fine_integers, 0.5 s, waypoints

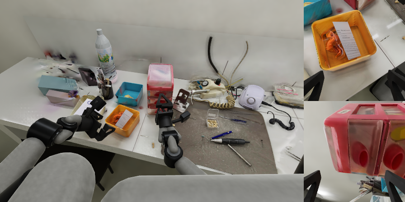R 537 18 156, 98 12 16, 16 2 -99, 89. L 439 251 129, 50 -50 -71, -71 -71 0, 89. Base. Camera 65 60 647, 70 0 -72, -1 -100 -1
53733,1788,15560,-11378,10020,-11861,8886,43864,25134,12877,24550,-10180,10110,8908,0,0,0

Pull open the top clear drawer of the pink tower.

54674,1747,15440,-11378,10020,-11861,8886,43861,25126,12881,24500,-10167,10052,8914,-31,-2,0
